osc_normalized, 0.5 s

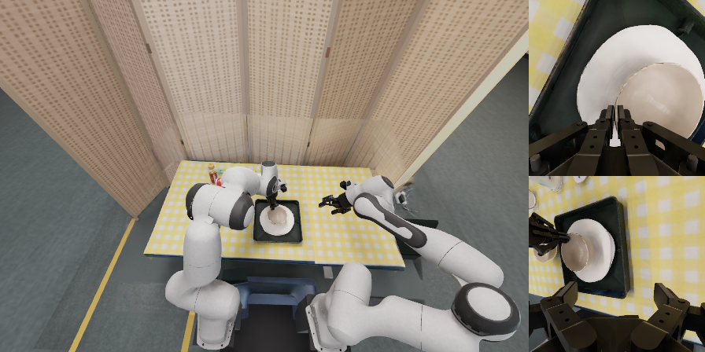R 423 -271 222, 7 53 -84, -12 -83 -54, 85. L 507 4 80, -18 -10 -98, -84 -49 21, 5. Camera -119 53 1151, 63 0 -78, 3 -100 2

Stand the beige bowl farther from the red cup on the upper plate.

[0.000, 0.000, 0.000, 0.000, 0.000, 0.000, -0.99, 0.007, -0.006, 0.007, 0.000, 0.000, 0.000, 0.94]
